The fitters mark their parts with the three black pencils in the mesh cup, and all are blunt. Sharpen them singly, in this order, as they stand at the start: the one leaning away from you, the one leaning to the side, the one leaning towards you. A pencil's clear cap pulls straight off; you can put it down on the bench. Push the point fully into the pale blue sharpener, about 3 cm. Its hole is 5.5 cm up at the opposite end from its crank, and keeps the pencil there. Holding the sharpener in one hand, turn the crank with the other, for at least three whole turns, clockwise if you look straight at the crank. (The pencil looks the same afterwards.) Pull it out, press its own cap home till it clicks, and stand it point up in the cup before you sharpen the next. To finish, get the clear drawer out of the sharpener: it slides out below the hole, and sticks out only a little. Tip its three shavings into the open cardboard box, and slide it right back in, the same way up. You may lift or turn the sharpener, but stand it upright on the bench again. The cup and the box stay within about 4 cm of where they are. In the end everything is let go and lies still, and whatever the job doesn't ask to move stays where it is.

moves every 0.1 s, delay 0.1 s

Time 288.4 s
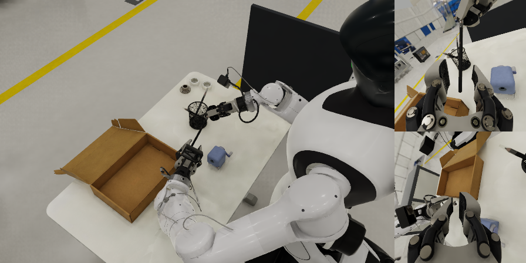C550 R506719453406532492521575562010e632735439 L494733431532490594588540474040e500691315

R497504496495498500491
R498502498497499500491
hold
hold
hold
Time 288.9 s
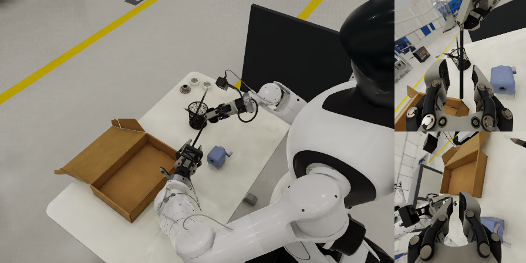C550 R505720452406532489520578559010e631735438 L494733431532490594588540474040e500691316

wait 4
L504499509499500500490
L507498517499500500490
L509495517501501500493
L507496514
L505497512
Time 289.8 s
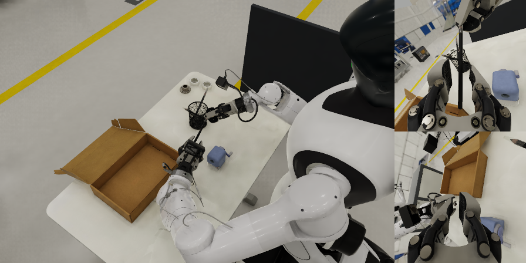C550 R505720452406532489520578559010e631735438 L497733437532491594588540474031e500691318

L505497511
L503498508
L503498507
L502498507
L503498508
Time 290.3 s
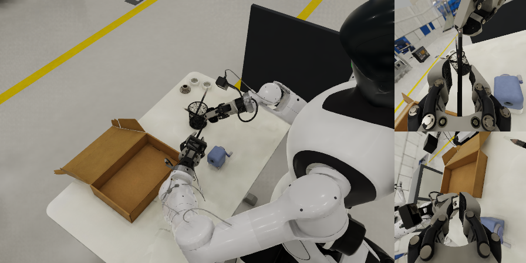C550 R505720452406532489520578559010e631735438 L498732441532491594588540474031e500692321

L503498508
L503498507
L501498504500500500470
L501498502500500500470
L501499501500500500482
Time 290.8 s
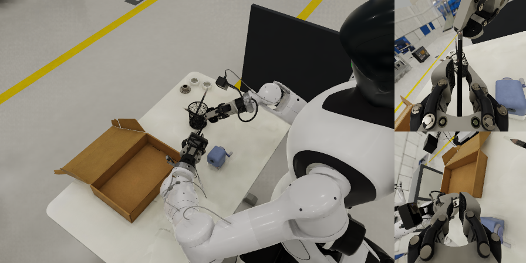C550 R505720452406532489520578559010e631735438 L498732443532491594588540474006e500692322

L501499501500500500495
L501499501500500500495
L501499500500500500495
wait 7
R506492508
R511485516
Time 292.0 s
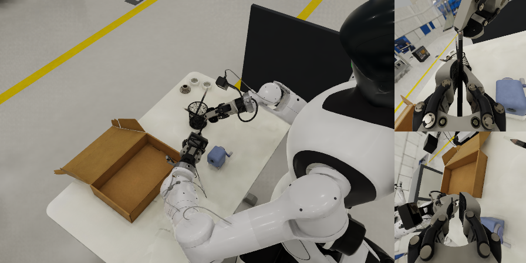C550 R506720453406533488520578559010e631735440 L499732443531491594588540474006e500692322

R515485525503499500491
R515491527505498500491
R513508528510496498491
R511522527513493497491
R507522519509494496491
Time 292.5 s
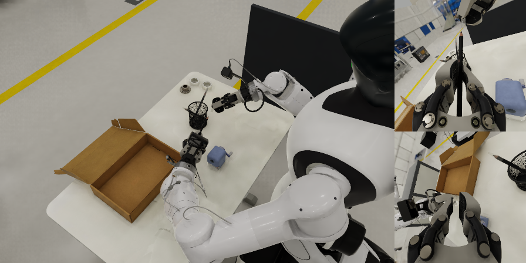C550 R512720464408536485516570570010e634734448 L499732443532491594588540475006e500691321

R507522520509495496491 L498507490493501500495
R507524520512493497491 L497514479487501499495
R507522519509495496491 L496511480489500500495
R507521519509494496491 L499511481489500499495
R507524521511492497491 L499514477486501499495
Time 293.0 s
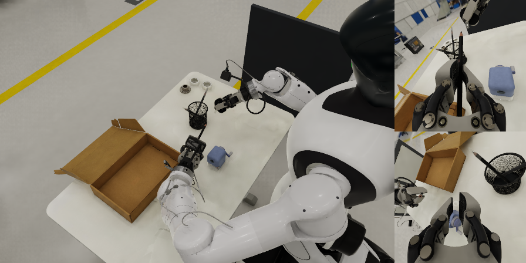C550 R515730472412544482511556582010e638731456 L497736436532506595588535468006e499687315

R507523519509495497491 L498512480489500499495
R506522519509495497491 L498511481489500499495
R507525521512493496491 L499515477486501499495
R506522519509495496491 L497511480489501500495
R506521517509494497491 L498510481489501499495
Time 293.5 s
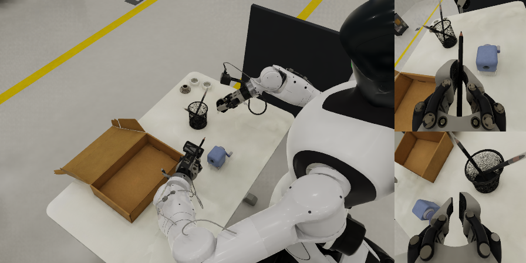C550 R519742482417552481504540592010e641727464 L495743425533526591588526461006e499682307

R507525520512492497491 L498514477486500499495
R507522518510494496491 L496512480489500500495e504496487
R507522517509494496491 L498511480489501499495e504497489
R507525520512492497491 L498514477487500499495
R507522518509495497491 L497511481490500500495
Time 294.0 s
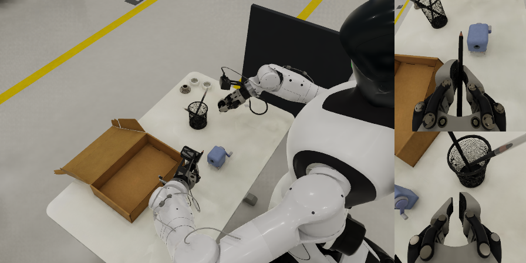C550 R522754491422560481492521598010e641724470 L494750414533545583589515456006e501678302

R506522517509495496491 L498511481489500499495
R507524519512492496491 L498514477486500499495
R507521517509494497491 L498511480489500499495
R505517513507496498491 L498510482490501499495
R504515511506496498491 L498511481489501499495
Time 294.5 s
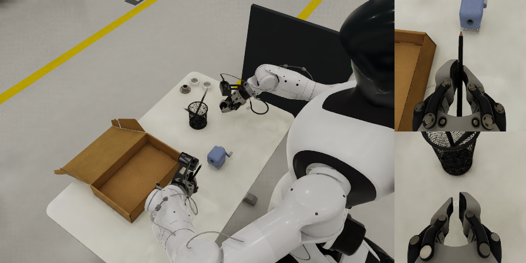C550 R525765499428567484482504598010e641721474 L493756404535561571588503453006e501675299

R504514509505496497491 L497510483491500500495
R503511508504497498491 L497508487493500500495
R502510505503498499491 L499505492496500500495
R502510503 L500502497
R501509501
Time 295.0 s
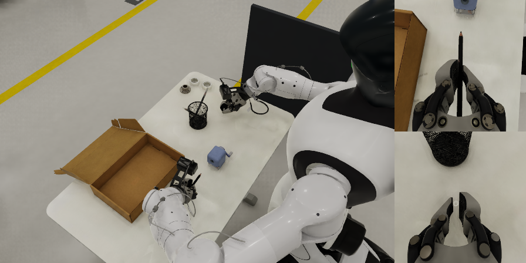C550 R527769502430570485479500598010e640720475 L491758399535566566588500453006e501674298

R500505501
R500505500
R500507499
R500509499
R500507499
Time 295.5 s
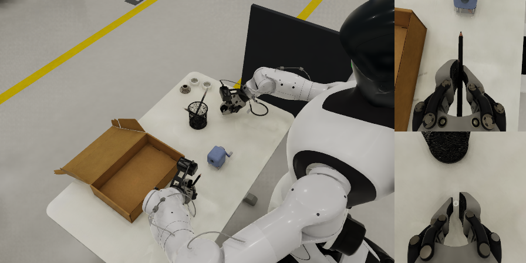C550 R527772502430570485479500598010e639721475 L492758399535567566588500453006e501674298

R500504499500500500523
R500501499501500500523 Le498496503
R500501499500500500519 Le498496503
R500501499500499500505
L500498502
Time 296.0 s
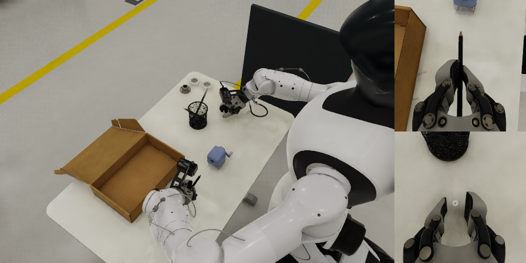C550 R527773502430570485478499598032e639721475 L492759399535567566589500453006e501673299

L500499502
hold
hold
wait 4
R511488501
R522477502
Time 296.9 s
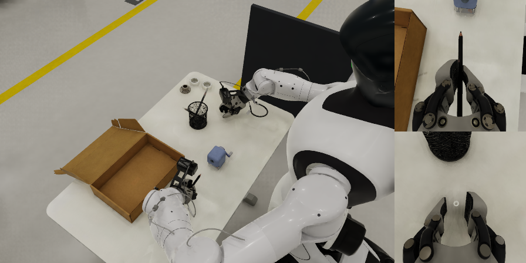C550 R528773502430570484478500598032e641720476 L492759399535567566588500453006e501673299

R521468486500494501540
R514467467500488501540
R508471461500487501540
R506476465501488502526
R505478466501488501514e511487510
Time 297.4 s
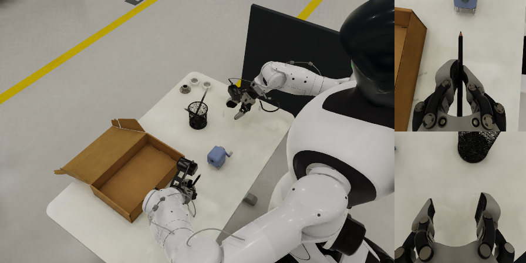C550 R536760490433569473463500593083e650716478 L492759399535567566588500453006e501673299

R503486479500493501505e507488510
R500488477500492501500
R500487468500489501500
R499483461500487501500
R495487462500487501500
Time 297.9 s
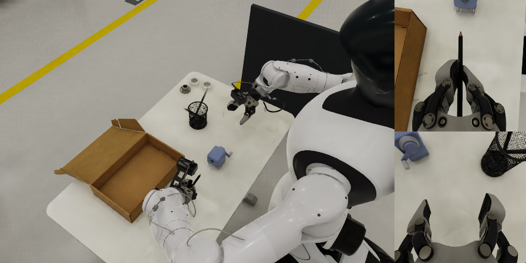C550 R537753477438569463448500585088e651713481 L492759399535567566588500453006e501673299

R490491461500486501500e485496509
R489493462500486501500e483496510
R487498464500486501500
R483502465499487501500
R483506470499489500500
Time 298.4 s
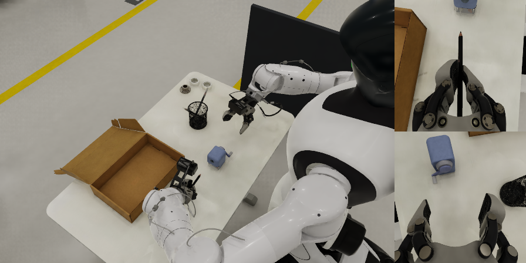C550 R532752459448568448429499571088e643712484 L492759399535567566588500453006e501673299

R489504481500493500500e483496507
R491503485500494500500e486492510
R492504487501494500500
R491504485500494500500
R493503487500496500500
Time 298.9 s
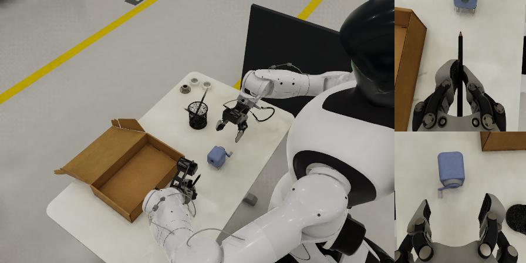C550 R527754451454568442421499561088e634713485 L492759399535567566588500453006e501673299

R494502490500497500500e490492507
R495502492500497500500e492489510
R496502495500497500500
R497503494500497500500
R496502493
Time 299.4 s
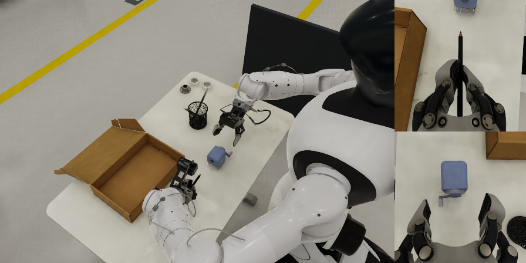C550 R524755447457568440418499557088e629711487 L492759399535567566588500453006e501673299

R496501493500498500500e492491507
R497500496e494491508
R500501500
hold
hold
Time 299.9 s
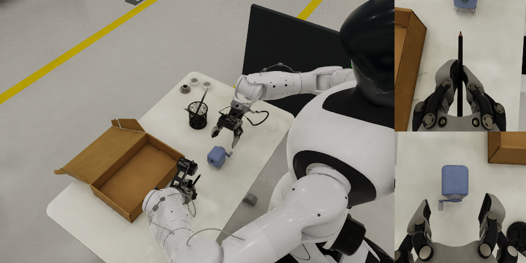C550 R523755445458568440417499556087e626710487 L492759400535567566589500453006e500674301

hold
R496509492499501499493 L506506510
R493515486499501499493 L511511518500501500495
R494515484499500499495 L512511518
R494512488e492499500 L508508513
R494511489e492497502 L507505511500500500495
R495510492 L507504510
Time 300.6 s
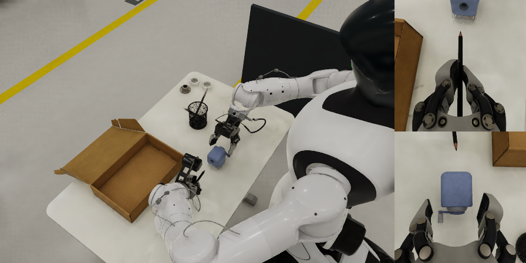C550 R520761439458568439417500556082e624712486 L496763407536566565588500452006e499675305

R497506495 L504502507
R496504496 L503501505
R496504495 L502500505
R496505494e495495503 L504500506
R496505495e495494505 L505499506
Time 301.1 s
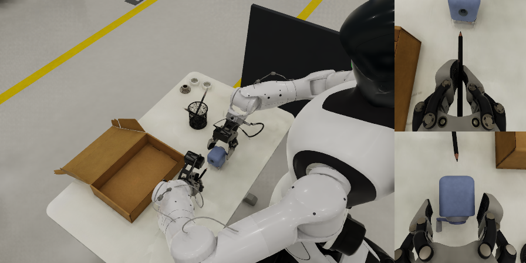C550 R518764436458567439417500556082e621712485 L498763410536567566588500452006e498676307

R497505497 L505499506
R497505496 L504500505
R498502497500501501460 L503500503
R499500499500501500460 L502500501
R501499499500500500460
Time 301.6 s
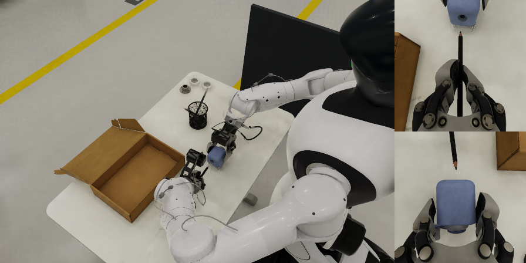C550 R517766436458568440418500557062e619711485 L499763412536566565588500452006e498677308

R500498498500499500460
R500498498500499501460
R500499498500499501460
R499498498
R499498498
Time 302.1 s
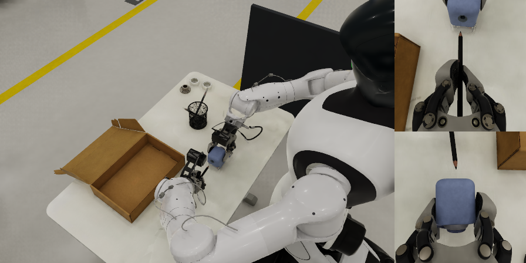C550 R517766436458568440418500557062e620711485 L500763412536566566588500452006e498677308

R500498498
R500498498
R499498498
R499498498
R500498498
R500498498
R499498498
R499498498
R500498498
R500498498
R499498498
R499498498 L503499504501500498495
R500498498 L507499507503500497495
R500499498 L508499509504499498495
R499498498 L507501508504499498495
R499498498 L508500508
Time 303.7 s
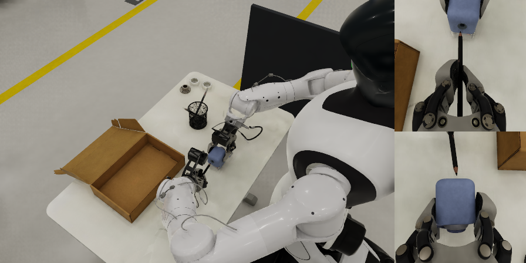C550 R517766436458568440418500557062e620711485 L503763415538562569588499453006e498678309

R500498498 L506501508
R500498499 L502500505
R499498498 L503500504
R499498498 L503500504
R500498498 L504500504
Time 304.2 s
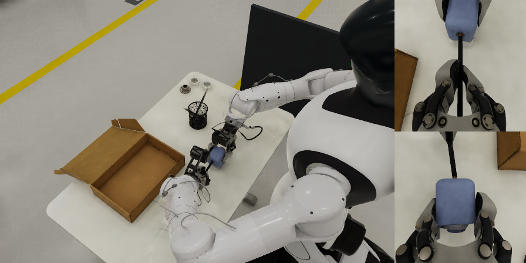C550 R517766436458568440418500557062e620711485 L504763417538561569588499453006e498679311

R500498498 L503500504
R499498498 L502500503
R499498499 L502501502
R500498498 L502501502
R500498498 L502501503
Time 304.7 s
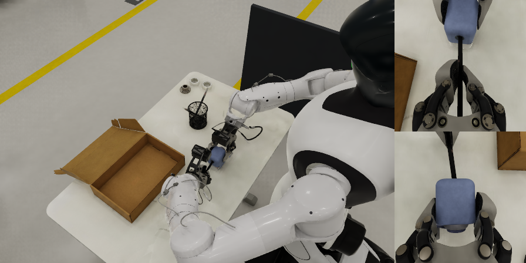C550 R517766436458568440418500557062e620711485 L505763419538561569588499453006e497680312

R499498498 L501502504
R499498499 L501502504
R499498499 L500502502
R499498499
R499498499
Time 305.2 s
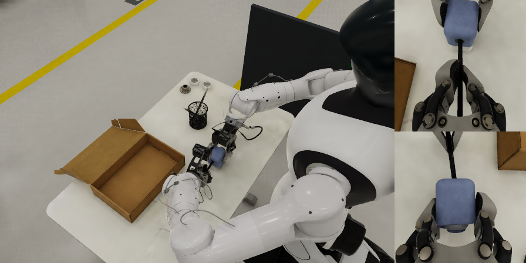C550 R517766436458568439418500557062e620711485 L506764420538561569588499453006e497680313

R499498499
R500499499
R500499499
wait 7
L500500502
L500500503
L502500504
L503500505
L503501506502502499495
L503501506504504498495
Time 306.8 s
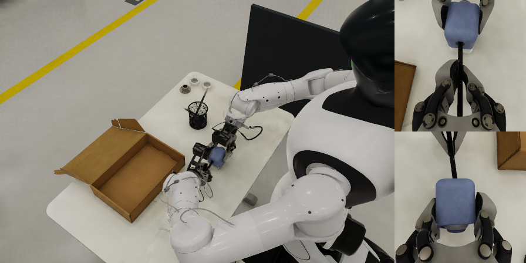C550 R517766436458568439418499557062e620711485 L507764422539560570588499452006e497681315

L502502506504505498495
L502502507504505498495
L501501504503503498495
L501500502
L501499502
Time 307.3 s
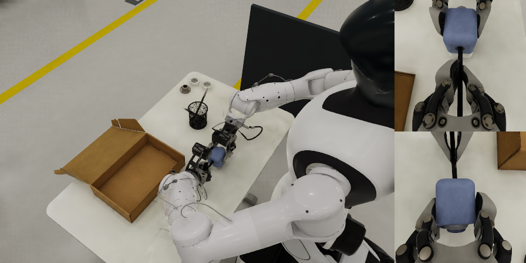C550 R517766436458568440418500557062e620711485 L507765424545555570584499446006e497683318

L502499501
L502499501
L501499501
L501499501
L501499501
L501499501
L502499501
L501499501
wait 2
R500499499500500500523 L501499501500500500540
R500499499500500500523 L501499501500500500540
R500501501500501499520 L501499501500500500540
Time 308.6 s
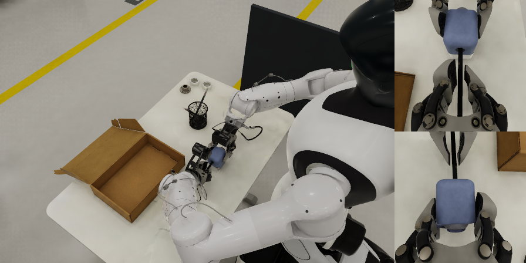C550 R517765434458567439417500556079e620711485 L508765424546555570584499446033e497683318

R501504505501501499506 L500499500500500500540
R501504505 L500499500500500500539
R501504505 L500499500500500500526
R502505505 L500500500500500500510
R502505505
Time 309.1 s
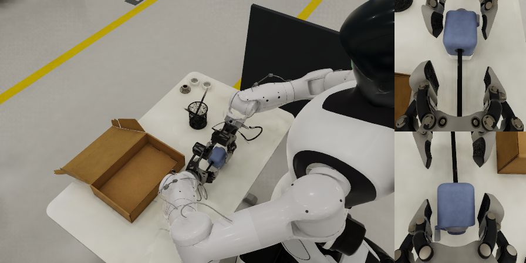C550 R517765434458567438418500557084e620711486 L508765424546555570584498446084e497683319

R502504505
R502504505
R502504505
R508494514 L502502507495501504500
R514484523 L506505514490502507500
R512483522 L509501515492503506500
R514488523496500503500 L511501516496503503500
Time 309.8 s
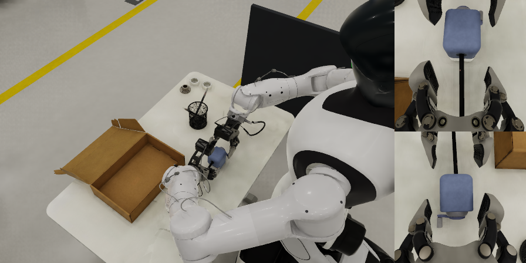C550 R521759440457565437417500556084e625707489 L510766429543565563583499444084e496682324

R519491527491500506500 L513504520497501502500
R514500524495502504500e519486511 L509502515
R512506522493502504500e514489508 L507501511
R515508522489500507500 L507503513
R521514523487502507460 L510502515
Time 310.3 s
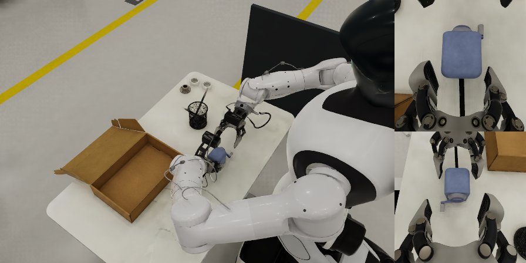C550 R527755448451548427417498555084e633704492 L515767436543567561583499444084e496683330

R523513515486502508460 L508501512
R524513506488501507465e512498500 L503501506499500500460
R521513502491501504484e508495503 L501501502499500500460
R519513499494500503494 L498501499500500500460e501504497
R514511500496501502500 L498500499500500500460e501504497
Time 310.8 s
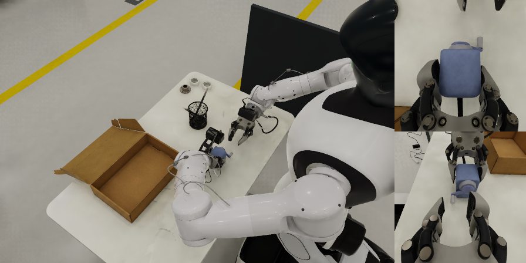C550 R536757448445524420417498556039e638704491 L517767439543567561582499443062e496684333

R509511503 L498500499500499500460
R504508504 L499500500500500500460
R502506505
R502506505
R502506505 L499496500
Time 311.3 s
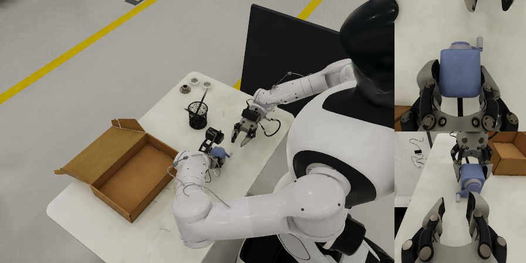C550 R538758448445522419417499556039e639704491 L517767439543567561582499443062e496685333

R502506505 L499493500
R502506505e496492506 L499491500
R502506505e495491507 L500490500
R502505504 L500491500
R501504503 L500490501
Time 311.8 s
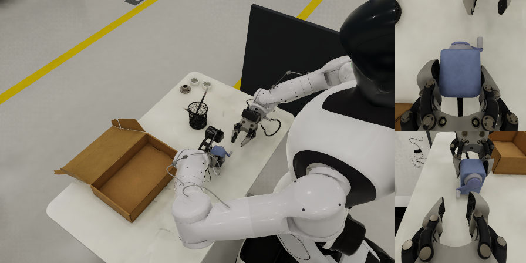C550 R538759448445522420417499556039e638703492 L517765439543567561582498443062e496683332

R501504503 L500493501
R501503503 L500495501
R501504503 L500498500
R501504503
R501504503
R501504503
R501504503
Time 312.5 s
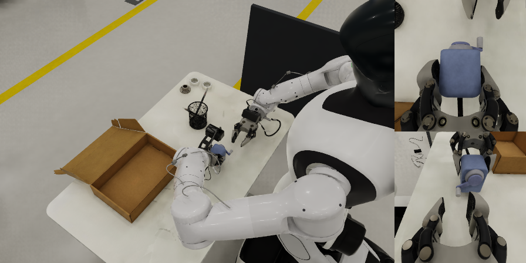C550 R538759449445523420418499557039e638703492 L517763439543567561582498443062e496683332

R501502502
hold
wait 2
R496507496501500500495
R492511491501500500495
R492512489500500500495
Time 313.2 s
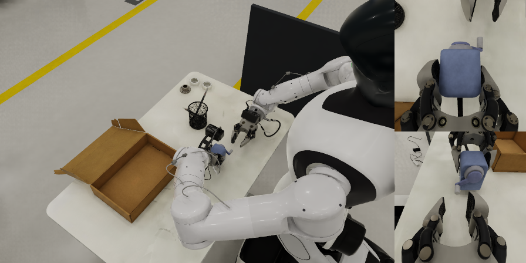C550 R537762447445523420418499557035e637703492 L517763439543567561582499443062e496682332

R494510492500501500495
R497506496
R498504495e494497502
R496503495e493497503
R496502494
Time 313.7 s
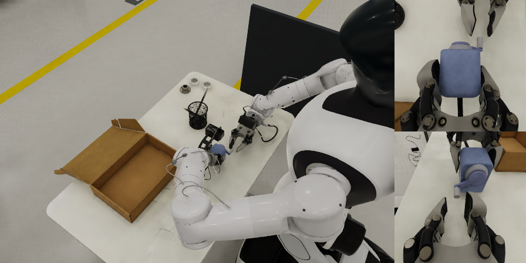C550 R535764444444524421418499557031e634705491 L517763439543567561582499443062e496682332

R496502494
R496502494
R496502495
R498502497500500499495
R499501499500500499495
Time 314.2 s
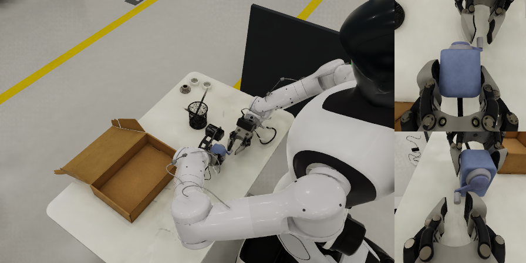C550 R533765442444524421418499557029e633706491 L517763439543567561582499443062e496682332

R500500500500500500495
R500500500500500500495
R500500500500500500495
R500500500500500500495
R500500500500500500495
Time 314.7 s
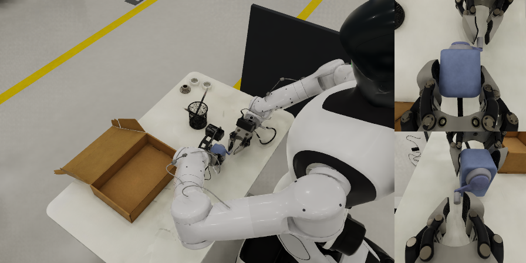C550 R533765442444524421418499557021e632706491 L517763439543567561582499443062e496682332

R500500499500500500495
R500500500500500500495
R500500500500500500495
R500500499500500500495
R500500499500500500495
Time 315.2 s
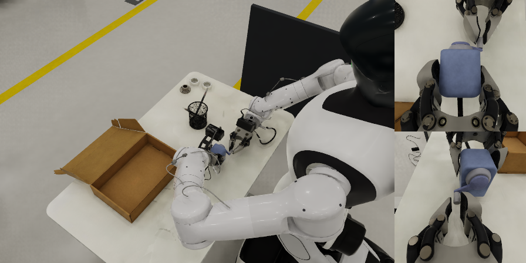C550 R533765442444524421418499557012e632706491 L517763439543567561582498443062e496682332

R500500499500500500495
R500500499500500500495
R500500499500500500495
R500500499500500500495
R500500500500500500509
